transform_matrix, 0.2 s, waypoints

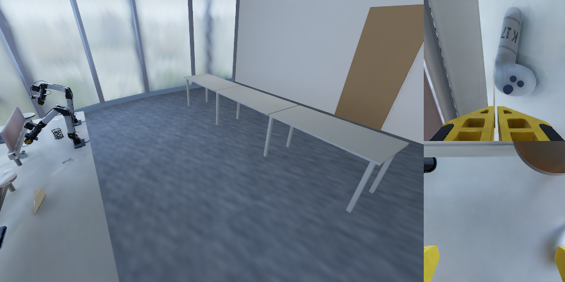R 267 -354 302, 46 1 -89, 0 -100 -1, 94. L 398 276 119, 73 0 -68, -68 3 -73, 1. Camera -226 2663 1129, -47 -73 -51, -84 54 0
right matrix: 0.888 0.004 0.459 0.267 -0.001 -1.000 0.010 -0.354 0.459 -0.009 -0.888 0.302; gripper: 0.094
left matrix: -0.021 -0.679 0.733 0.398 -0.999 0.032 0.001 0.276 -0.024 -0.733 -0.680 0.119; gripper: 0.001

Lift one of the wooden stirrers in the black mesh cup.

right matrix: 0.888 0.004 0.460 0.267 -0.001 -1.000 0.010 -0.354 0.460 -0.009 -0.888 0.302
left matrix: -0.010 -0.691 0.723 0.387 -1.000 0.011 -0.004 0.277 -0.005 -0.723 -0.691 0.136; gripper: 0.000
